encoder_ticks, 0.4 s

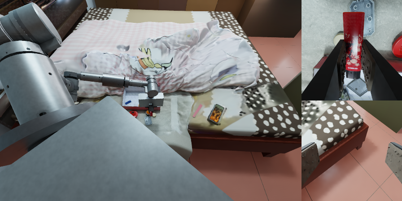R joints 113 -101 -66 -78 10 51 -5, 729 -409 272, 74 -1 -68, -1 -100 0, 78. L joints 72 83 -56 -80 -31 74 92, 466 403 95, 2 3 -100, -71 70 0, 16. Torso joints 199. Base. Head 42 53. Camera 68 41 914, 45 41 -80, 67 -74 0
3334,897,1294,1155,2159,2632,1987,78,2872,2993,1412,1139,1693,2893,3097,16,199,0,0,2048,2523,2651

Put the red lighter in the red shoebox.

3334,897,1294,1155,2159,2632,1987,78,2825,2918,1432,1224,1652,2815,3330,13,199,0,0,2048,2523,2651
